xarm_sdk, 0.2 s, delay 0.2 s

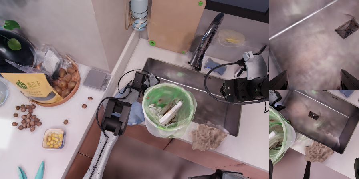R 283 -295 315, 45 -1 -89, 2 -100 2, 98. L 550 -83 -155, 34 -60 -72, -87 -49 -1, 61. Camera 54 56 842, 45 -3 -89, -10 -99 -2
right.set_servo_cartesian([283.4, -295.0, 315.4, 178.6, -27.0, 1.8])
right.set_gripper_position(850)
left.set_servo_cartesian([549.7, -82.7, -155.0, -179.5, -43.7, -61.0])
left.set_gripper_position(531)

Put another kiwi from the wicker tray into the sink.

right.set_servo_cartesian([283.3, -294.9, 315.5, 178.6, -27.0, 1.8])
left.set_servo_cartesian([549.9, -66.6, -95.2, -179.6, -42.9, -59.3])
left.set_gripper_position(540)
